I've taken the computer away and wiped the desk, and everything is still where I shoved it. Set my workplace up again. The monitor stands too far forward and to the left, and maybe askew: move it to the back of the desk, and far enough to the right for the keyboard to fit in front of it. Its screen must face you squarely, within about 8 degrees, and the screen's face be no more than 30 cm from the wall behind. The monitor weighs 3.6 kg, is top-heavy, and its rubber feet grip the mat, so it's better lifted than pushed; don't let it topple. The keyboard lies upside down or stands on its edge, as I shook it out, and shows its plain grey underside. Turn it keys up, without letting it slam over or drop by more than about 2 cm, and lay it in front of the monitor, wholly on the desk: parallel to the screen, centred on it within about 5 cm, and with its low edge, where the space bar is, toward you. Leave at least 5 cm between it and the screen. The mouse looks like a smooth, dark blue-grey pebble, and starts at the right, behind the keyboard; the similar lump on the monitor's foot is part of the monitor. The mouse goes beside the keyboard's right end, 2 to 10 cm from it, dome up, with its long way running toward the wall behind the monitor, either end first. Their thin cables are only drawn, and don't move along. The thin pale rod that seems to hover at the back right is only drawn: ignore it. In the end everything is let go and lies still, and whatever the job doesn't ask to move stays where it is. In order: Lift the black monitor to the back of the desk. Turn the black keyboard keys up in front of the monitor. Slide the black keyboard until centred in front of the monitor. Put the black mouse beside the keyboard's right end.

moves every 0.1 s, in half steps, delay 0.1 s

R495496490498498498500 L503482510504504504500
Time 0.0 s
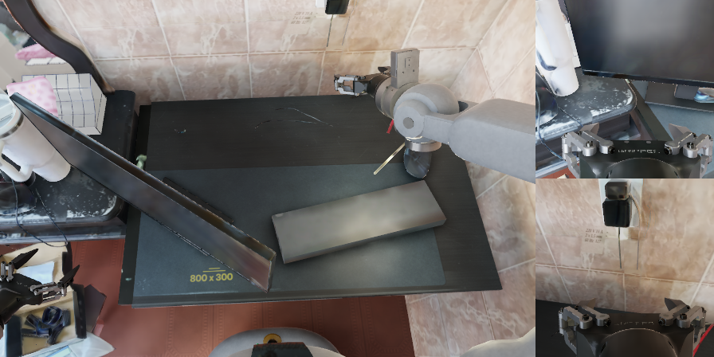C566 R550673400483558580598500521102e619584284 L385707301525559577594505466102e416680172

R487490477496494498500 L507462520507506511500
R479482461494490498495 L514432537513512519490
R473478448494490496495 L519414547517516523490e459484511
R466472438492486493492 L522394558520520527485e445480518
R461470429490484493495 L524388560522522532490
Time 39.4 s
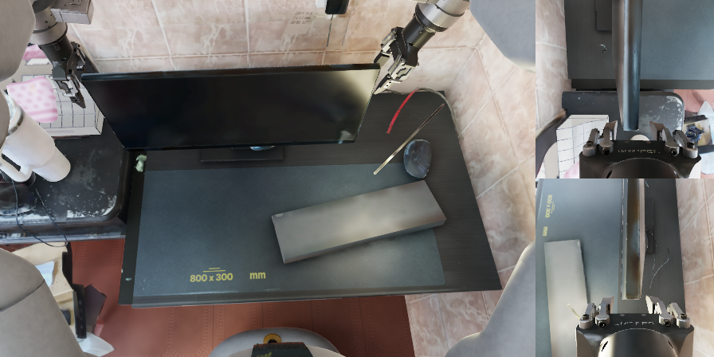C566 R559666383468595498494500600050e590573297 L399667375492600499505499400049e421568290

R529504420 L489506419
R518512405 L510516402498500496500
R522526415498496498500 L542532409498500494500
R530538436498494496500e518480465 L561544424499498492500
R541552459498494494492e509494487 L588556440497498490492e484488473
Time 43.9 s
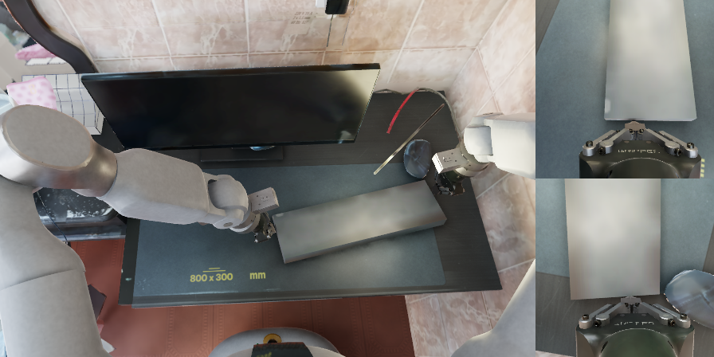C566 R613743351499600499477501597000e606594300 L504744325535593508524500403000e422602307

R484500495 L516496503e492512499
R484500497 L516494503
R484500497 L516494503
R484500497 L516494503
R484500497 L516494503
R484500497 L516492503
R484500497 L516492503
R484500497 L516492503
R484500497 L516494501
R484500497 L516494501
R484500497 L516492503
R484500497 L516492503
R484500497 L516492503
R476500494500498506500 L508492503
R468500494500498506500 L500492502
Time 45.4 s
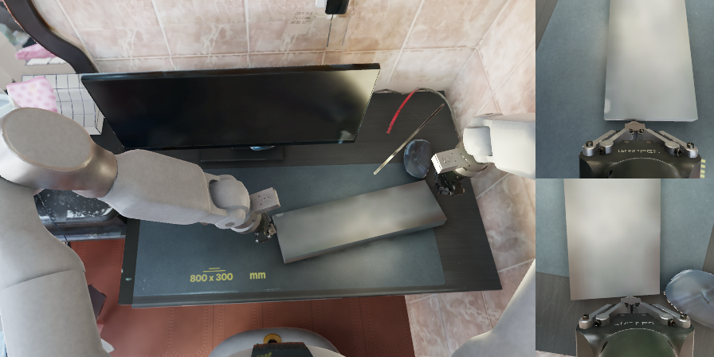C566 R613743351499600500477500597000e606594300 L504744325534594508524499403000e420603307

R456500493497498508500 L488492503
R446500492497500508500 L478492505
R434500492497500510500 L466492504502502496500
R429500489497500512500 L458492503
R426500491497500512500 L455494507500502498500
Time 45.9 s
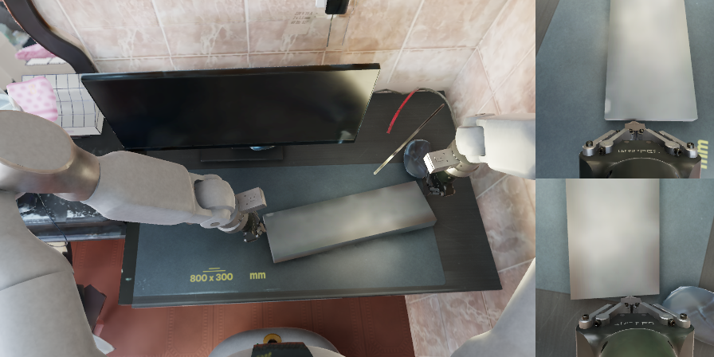C566 R604743350494600499478500598000e605593301 L495744325535593508523500403000e414602304

R428500491495500510500 L457494509500504498500
R428500493495502510500 L457494517e461496479
R428500495497502510500 L457492521502504498500e461498479
R430500495497502510500 L458494523
R432500498495502512500 L458494525500504496500
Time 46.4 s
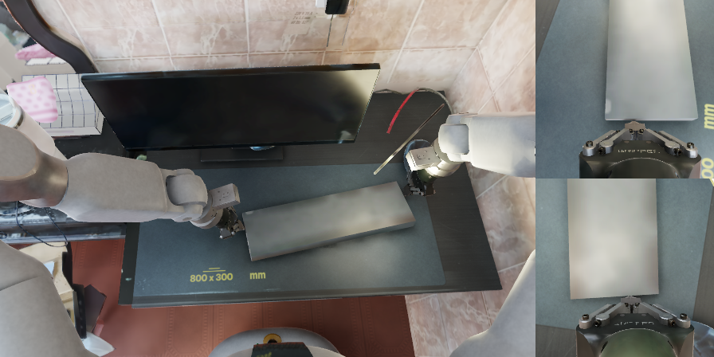C566 R591743350489599497481500598000e603594302 L481744327535594506520499402000e406600299

R430500497495502512500 L458494527
R432500502497502510500 L458492531500504496500
R432498504497502510500 L460492531
R432498504495502510500 L460492535502504498500
R433498508497502510500 L462494536
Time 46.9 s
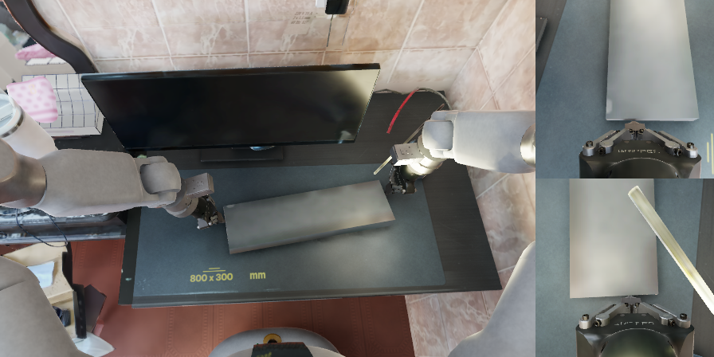C566 R578743351482598495485502599000e600595304 L468744333535593503516498401000e401599296

R433498512497502510500 L462492536500504498500
R433498510497502510500 L462492536500504496500
R433498510497502510500 L461492538500504496500e483512491
R433498510497502510500 L462494536500504498500e484514493
R437498510497502510500 L465494538502504496500
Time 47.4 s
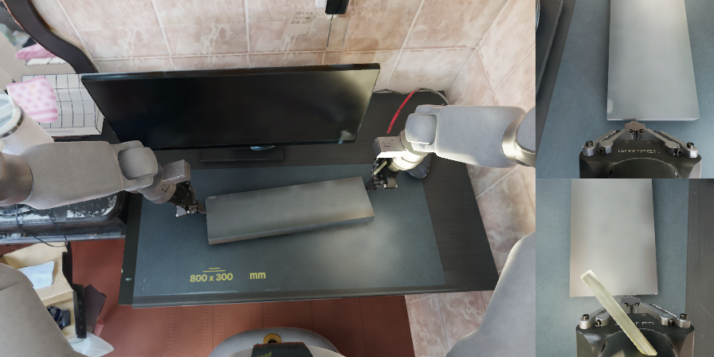C566 R565743354476597494488503599000e597598307 L455744340535593500513496401000e399600294

R437498512497502510500 L465494538500504496500
R433496512497502510500 L464494536500504498500
R431496514497502510500 L461494538500504498500
R433496514497502510500 L464494536
R433496514497502510500 L464494536500504498500
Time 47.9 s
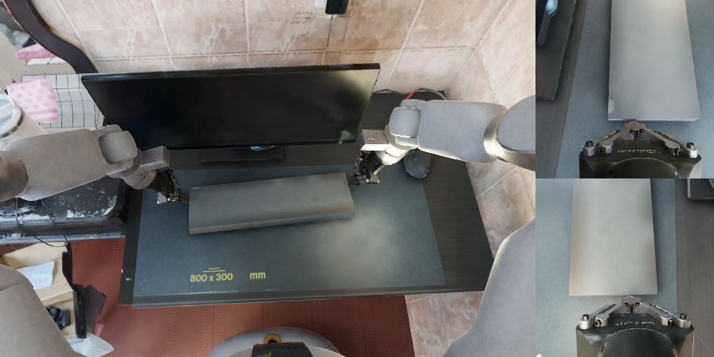C566 R554744358471595493491505600000e593602310 L443743348536593498510494401000e398603294

R431494514497502510500 L462496536
R433494516497502510500 L464496536500504498500
R433494516497502510500 L464496536
R439496512497502510500 L472496534502504498500e498524504
R445496510497500508500 L476494530e498522502
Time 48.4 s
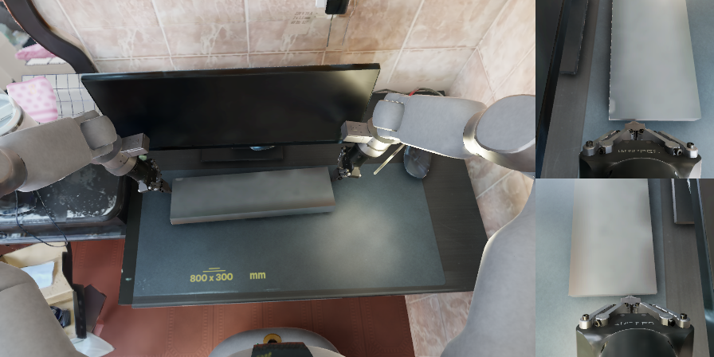C566 R542743362465593492494507600000e589605312 L431743354535593496507493400000e398607295

R457496507500500506500 L488494523500502496500
R462494505500500506500 L495494520
R474494500 L507494514
R482496499 L513494509
R484496497 L518494505
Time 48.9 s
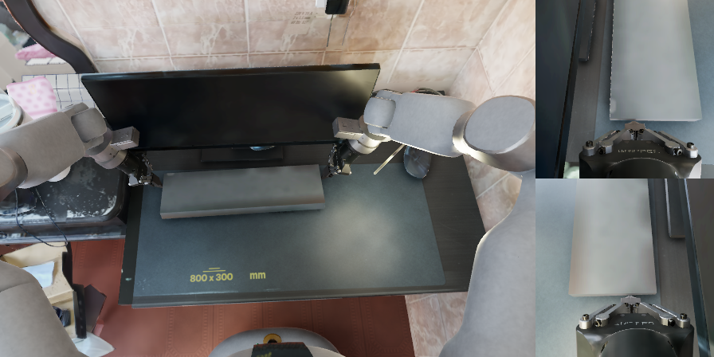C566 R537744363464593492495507600000e587607313 L426743357536593495506493400000e397610296

R484496497 L518494505
R484496497 L518494505
R484496497 L516496503
R484496497 L516496503
R484496497 L516496503
R484496497 L516496503
R484496497 L516496503
R484496497 L516496503
R484496497 L516496503
R484496497 L516496503
R484492497 L516492503
R484488495 L516488501
R485480491 L516478499
R485472489 L516472493
R483466485 L515468487
R483464481502498504500 L515466483502502496500
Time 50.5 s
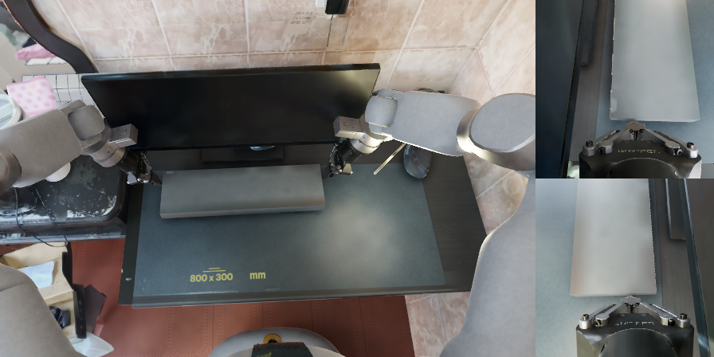C566 R538740362464593492495507600000e589603312 L427739357536593496506493400000e396606293

R483464477504498504500 L515466481504502496500
R484466475506498504500 L517468479504502498500
R486468471508498505500 L518470475508502499500
R486468469508498505500 L518472473510502497500
R484472469510498505500 L518476469510502497500
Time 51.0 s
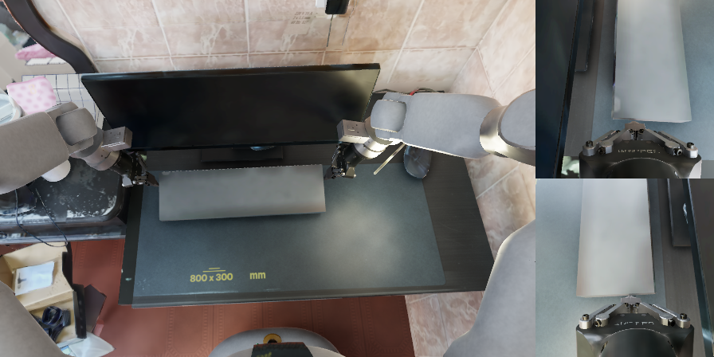C566 R538734358463593497495501600000e593596309 L427732353535594501506499400000e391599288

R486478471512498503500 L518480471512502497500
R486484473508498503500 L520484477508502497500
R485488479504498504500 L517490481504502496500
R485492485 L516494493e489500487
R485492489 L516496495
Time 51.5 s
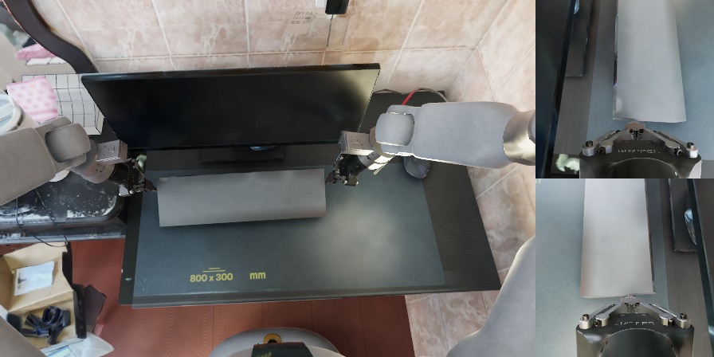C566 R538731354463593505495493600000e597590304 L427729348535593508506507400000e385595280

R485494491 L516496499
R484494493 L516494499
R484494493 L516494499
R484494493 L516494499
R484494493 L516494499
R484494493 L516494499
R484494493 L516494499
R484494493 L516494499
R484494493 L516494499
R484494493 L516494499
R484494493 L516494499
R485492491504498504500 L516494497504502498500
R485492489508498503500 L516492495508502499500
R485488483516498503500 L517488487516502497500
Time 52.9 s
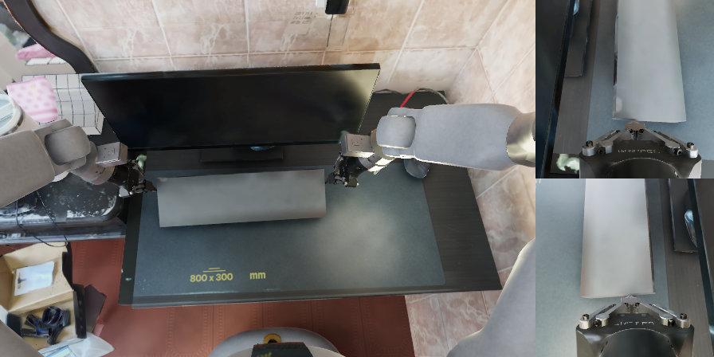C566 R538730353463593508495490599000e599589303 L427729348535593511506510401000e382595276

R485484477522498505500 L517484479524502498500
R486482467528498506500 L518484469528502498500
R488482463532498504500 L520486465532502498500
R487486457532498504500 L521488461534502498500
R487488457532498504500 L521490459532502498500
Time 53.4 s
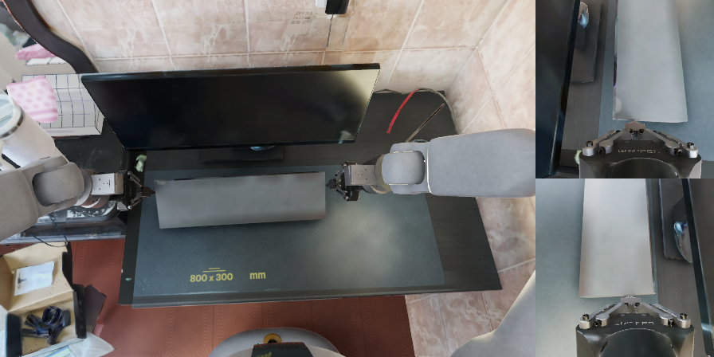C566 R538727350462586534495462592000e605587298 L427725344533586538505538408000e373597258

R489490455532496504500 L521494457532502498500
R489494453530496504500 L521496457532504498500e459562397
R489498453530498506500 L521498455530502498500e465570395
R489500453530498506500 L521498457532500496500
R489500451528498504500 L521500457530502498500
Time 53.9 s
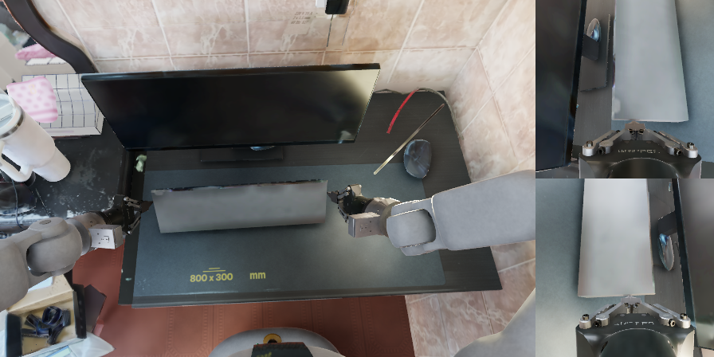C566 R538725344460570559496434575000e611593296 L427723337532570564504566425000e364607238

R489502451524498504500 L521500455526502498500
R487504453520498503500 L519502455520504499500
R487504453516498503500 L519504455516504499500
R487506453512496505500 L519506455514502497500
R487508455512496505500 L519510457512502497500
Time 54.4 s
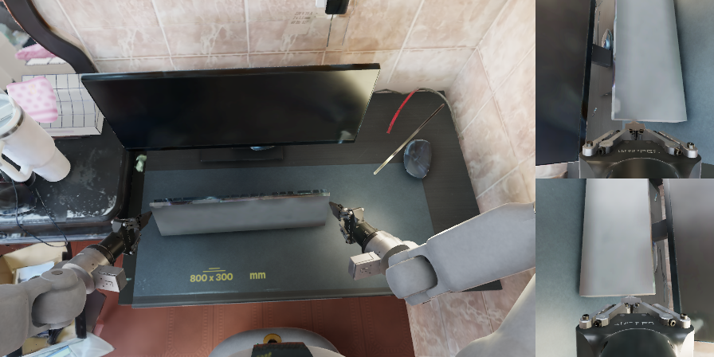C566 R538724337460555573496419559000e614606298 L428722330531555578503581442000e364607235

R489508461508498503500e489540517 L518510463508502497500
R486506465506498502500e483530517 L518508467506502496500
R486502475 L518504475
R485502479 L517504479502504498500
R485500485 L517502483
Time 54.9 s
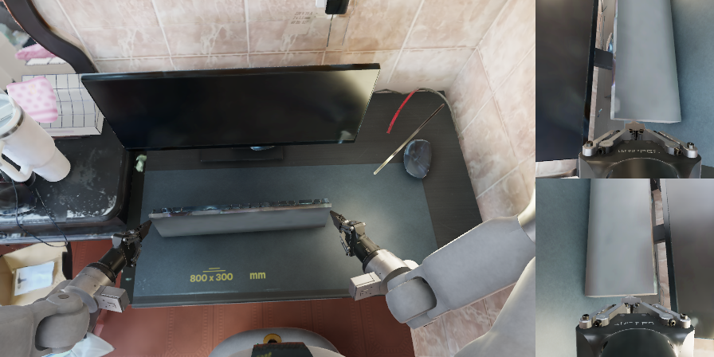C566 R539725332460550577496415553000e613612300 L428723326531549581502585448000e363610234

R485500487 L517502487
R485498489 L517502489
R485498489 L517502489
R485498489 L517502489
R485498489 L517502489
R485498489 L517502489
R485498489 L517502489
R485498489 L517502489
R485498489 L517502489
R485498489 L517502489
R485498489 L517502489
R485498489 L517502489
R485500485490496503500 L517502485488502495500
R485500483482496503500 L515504481478502495500
R487496477474498500500 L518500475474504496500
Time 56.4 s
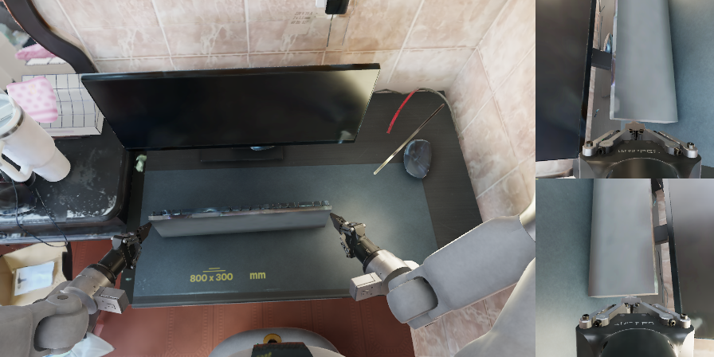C566 R539726330460555573496419558000e613608300 L428724324532555578503581442000e364605236

R488492473472498500500 L518498469472504496500
R488490469470498502500 L516498465470502496500
R488492467468498502500e485426487 L517500461468502496500
R488494467468496502500e481432487 L517504459466504496500
R490496467470496500500 L517504461466504496500
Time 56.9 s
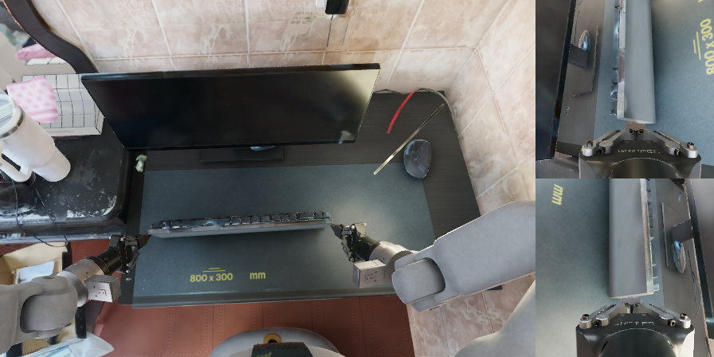C566 R538727323460573556496438578000e611594297 L428725317533572561505563423000e369591242

R500502472472500498500 L514506465470502498500
R500506474472500498500 L512508467472502498500
R501508478476498498500 L510512467474502496500
R499506484480498499500 L508514470478502497500
R501510484490500499500 L504518470488502499500
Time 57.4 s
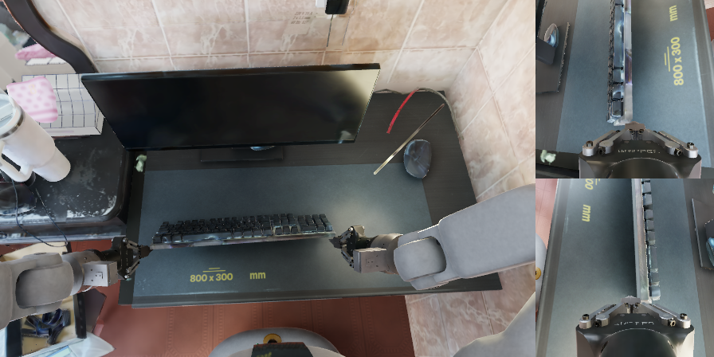C566 R538730314461586533495463593000e608585295 L431727308536585538505539408000e373584246

R499512484 L498520476
R500520476 L498524470
R500522472 L500526470
R502524476 L500528474
R501524478 L500528474
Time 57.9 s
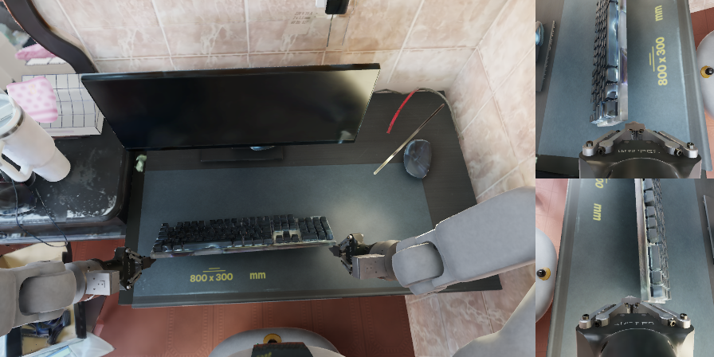C566 R538734309461586533495462593000e608589297 L431732303536586537504538408000e371588246

R501526480 L500530476
R501526486 L497532480e483536487
R501526490 L497532484e483538485
R498524494 L497530488
R498516498 L497520492
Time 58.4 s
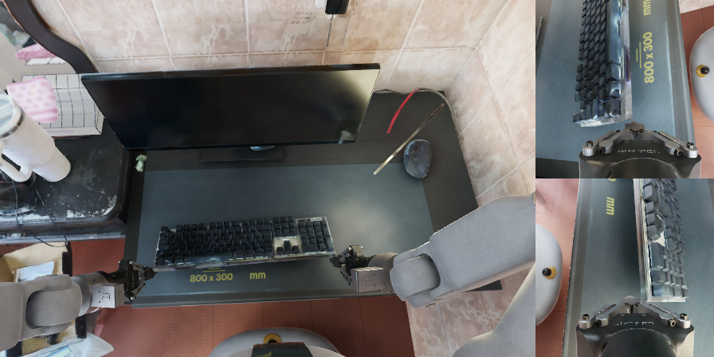C566 R539741305461586532495463593000e608596300 L432740298536586537504538408000e368595244

R496512500 L496518494
R496510502 L496518494
R496510502 L496518494
R498508500 L498512496
R498508500 L498512496
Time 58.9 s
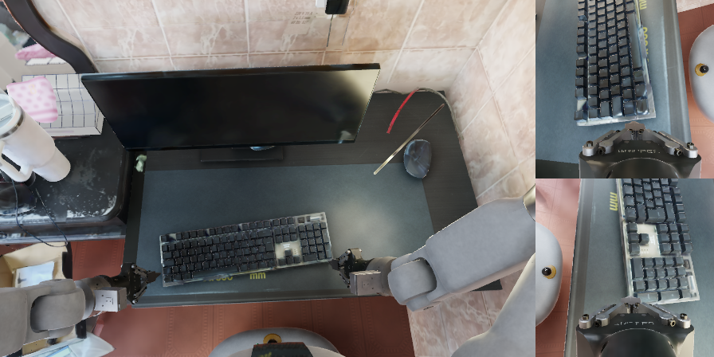C566 R539744305461586532495463593000e607600302 L432743298536586537504538408000e366600243

R498508498 L498512496
R498508500 L496514496
R498506500 L496510496
R498504500 L496508496
R498504500 L496508498
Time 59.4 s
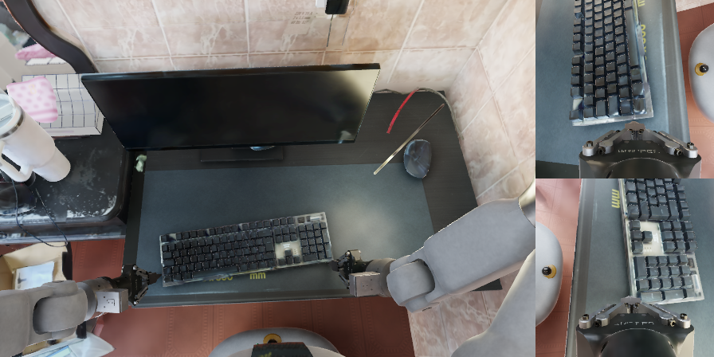C566 R539746304461586532495463593000e607602302 L432745297536586537504538408000e366602242

L498506498
L498504498
L498502496
L498502496
L498504496
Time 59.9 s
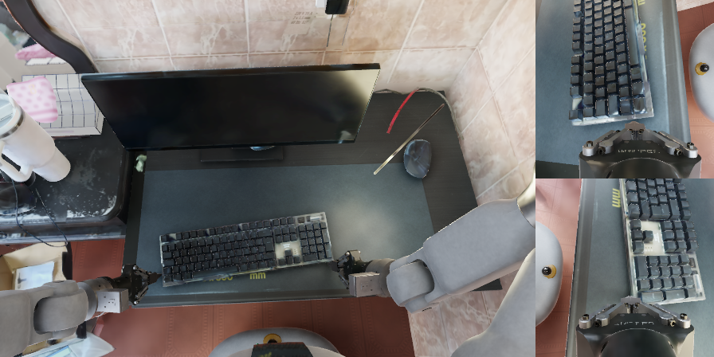C566 R539746304461586532495463593000e607602303 L431745297535586537505538408000e365603241

hold
hold
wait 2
L499500486
L498502470
R500502498 L505502452
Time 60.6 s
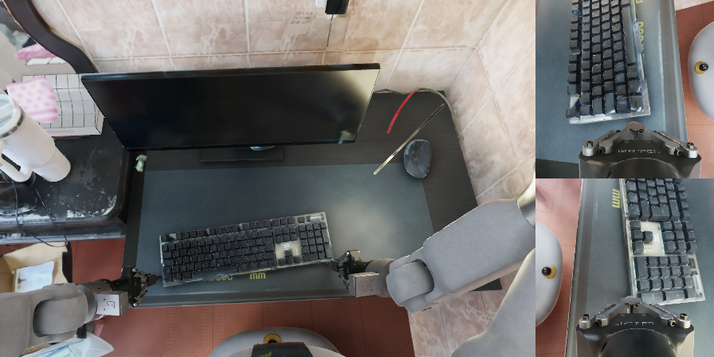C566 R538746304461586532495463593000e607603303 L431746295535586537505538408000e365603242

R500504498 L508502446
R500504498 L523502459
L538502476
L539502493
L528502506
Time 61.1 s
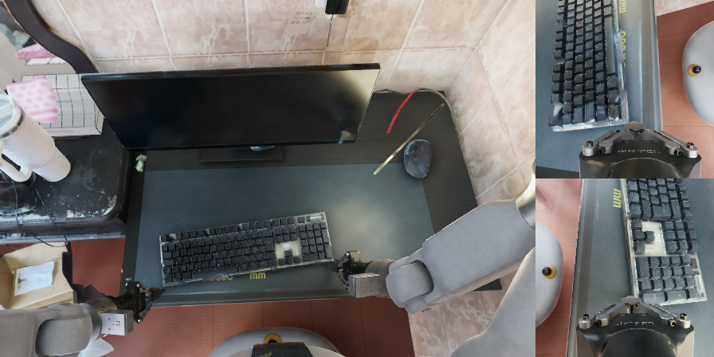C566 R538747304460586532495463593000e607603303 L434746288535586538504539408000e366602242

L500500500500500500500
L500500500
L494504504
L510502505
L510496505
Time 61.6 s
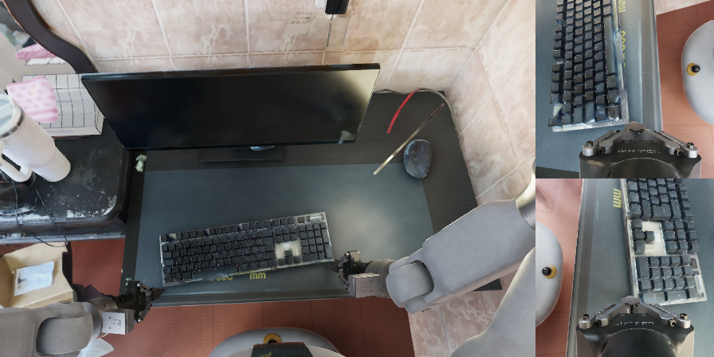C566 R538747304461586532495463593000e607603303 L434745288534587537504538408000e366602242

L510502501
Le500500500
L496500496
hold
hold
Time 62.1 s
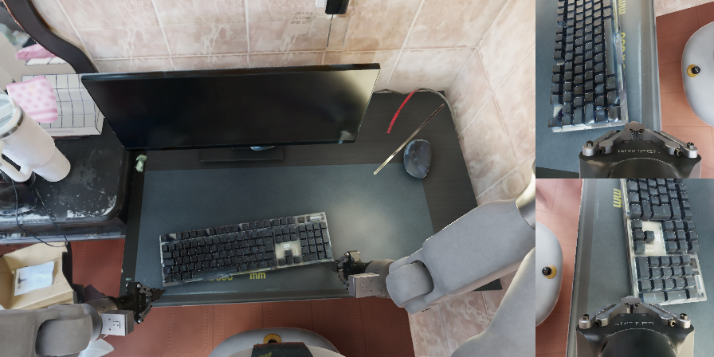C566 R538747304461586532495463593000e607603303 L435746288535586537504538408000e366602242

hold
L506498502
R500498500 L512496505
L517496511
L517496515
R500498500 L509498523
L504498530
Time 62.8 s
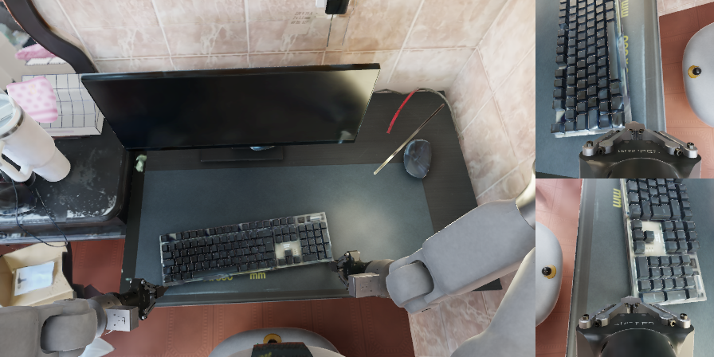C566 R538746304461586532495463593000e607603303 L437745290535586536504537407000e365605240

R500498500 L500498538
L497496540
R500500500 L498496536
L496498534
R500500502 L496498526
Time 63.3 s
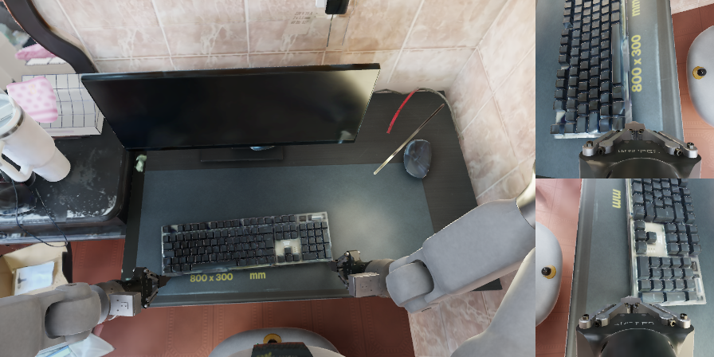C566 R538746304460586532495463593000e607603303 L438745297535586536504537407000e364609237

R500500504 L496498524
R499500508 L497498522
R499500510 L497498520
R499500510 L497496520
R499500510 L497496518
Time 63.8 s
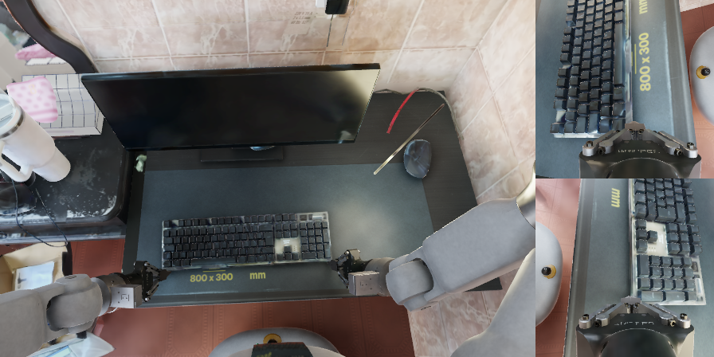C566 R538746305461586532495463593000e607602303 L437745300535586536504537407000e363613235

R499498514 L497498520
R499498512 L499498514
R499498512 L497498512
R499500510 L497498508
R499500510 L497498508
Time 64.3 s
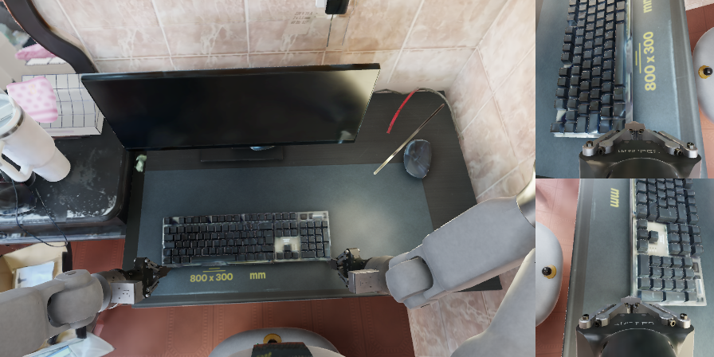C566 R538746305461586531494464593000e607602303 L437745301535586537504538407000e363615233

R499500510 L498498506
R499498508 L498498506
R500498504 L498498504
R500500504
hold
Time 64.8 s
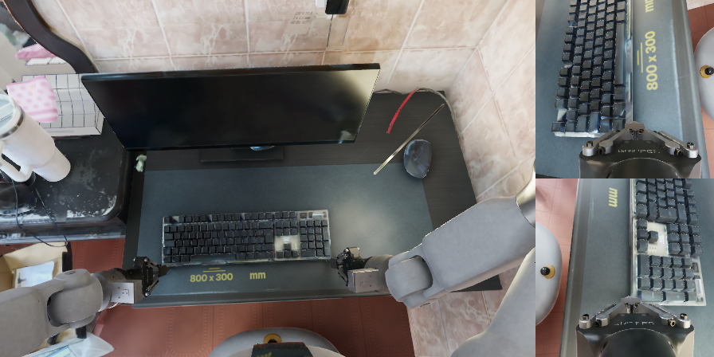C566 R538746306460586532495463593000e607602303 L437745302535586537504538408000e363614233

hold
hold
hold
R506494498 L496494498
R512486497 L492488493
R526474494500498498514 L487476487498502502514
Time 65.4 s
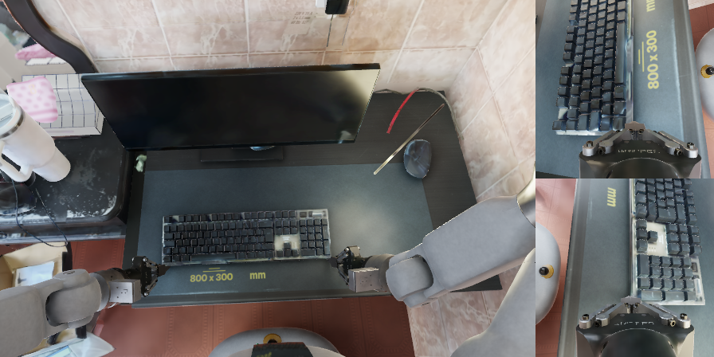C566 R539745307460586533495462592000e607598301 L436744303534586538504539408000e364609236

R538466495498496496506 L485468479496502500506
R556458508499486490510 L485464481496502500506
R566452526501478484506 L485466483494500500500
R575448545503474480519 L487464487492500497509
R581448553503470478515 L487464489492500497509
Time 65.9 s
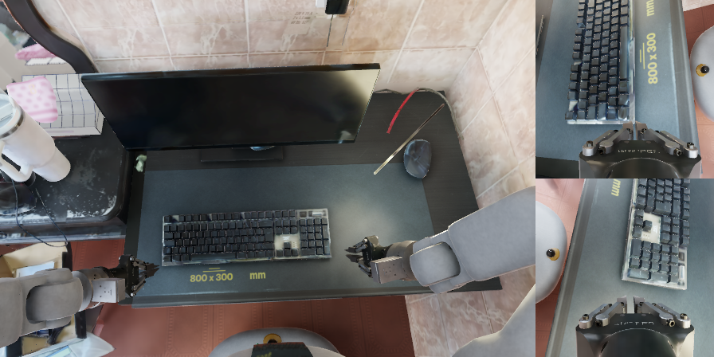C566 R552734311464589527477463590016e605582295 L431734300535587535505536407008e370591243

R584456562506470476521 L487466491492500499515
R582462567506470476514 L491468491490500499511
R577478573504470476519 L492470493490500499519
R577488583504470474513 L494474496492502499514
R574498587504470476518 L496476494492502499521
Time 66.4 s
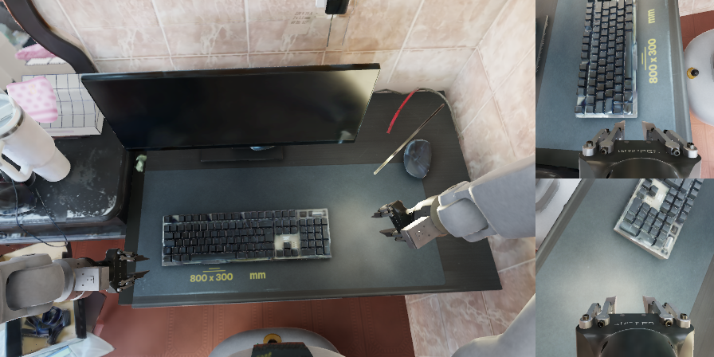C566 R571726329476594522445468577046e594568292 L428726300535589529505529404033e375578244

R572502587504470476512 L494476496492500499515
R575504585504470476518 L494476498492500499522
R573502585504468476512 L494476498492500499515
R575504585502470476518 L496474500492500499522
R574504587502470476512 L496474500492500499515
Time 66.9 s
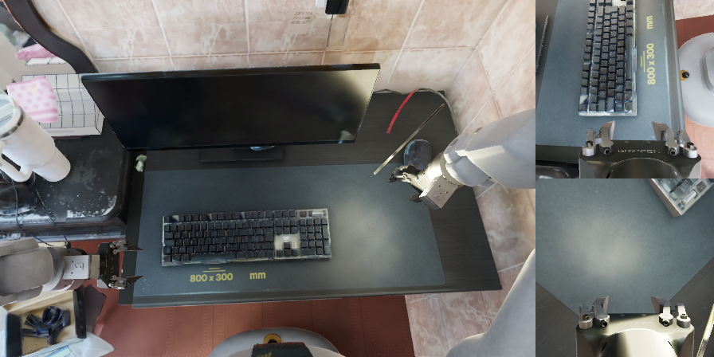C566 R587726351488597520420479556070e587572298 L426719300536591523505522403063e379571243

R574502587504470476518 L496474500492502499522e509484487
R574502587504470476512e502538524 L496474500492502499515e507486486
R571504583504472476517e509540523 L496474502494500498521
R567502583503474478511 L496476500494500500514
R550502559501480484511 L496484498494500500513
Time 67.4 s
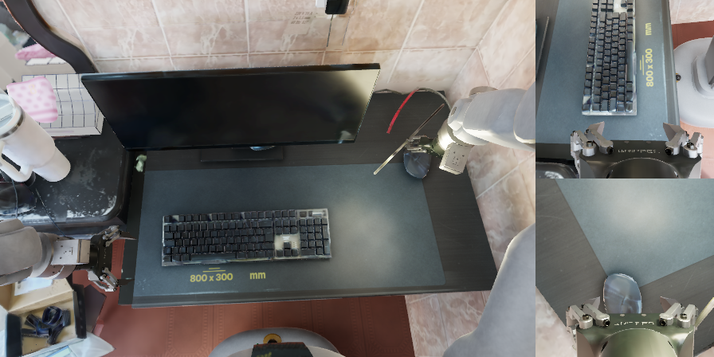C566 R605727373503598522405496531096e585580305 L425713300536592517505516401094e382567241

R537502543503486488506 L500488498496500500507
R521504515500494494500 L500496496
R510504499e510504499 L502500496
R506504494e512500497 L502502494
R504504494 L502502494
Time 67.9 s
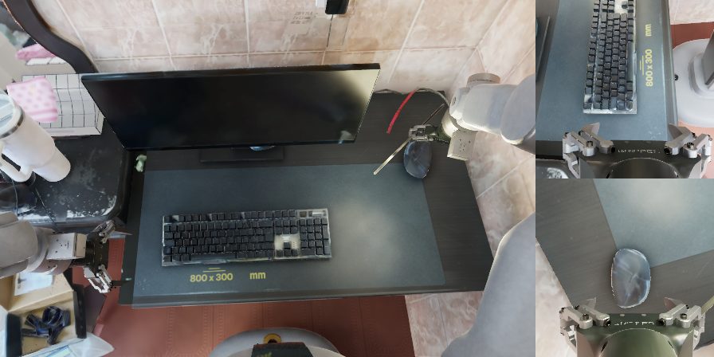C566 R609727379506597523403500525101e584584307 L424711301536592516506515401101e383566241

R504502494 L502502494
R505502492 L502502494
R504502494 L502502496
R504500496 L502500496
R504500498
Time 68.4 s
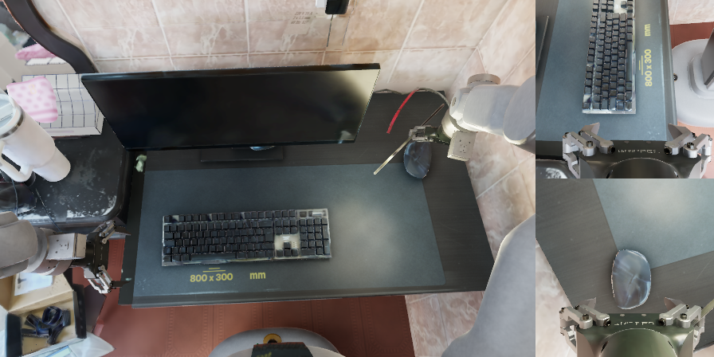C566 R609727378506597523403500526101e585584307 L424711300536592515505514401101e383566241

hold
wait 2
R498512502
R496522504500498500500
R492540505
R487550509500496500500
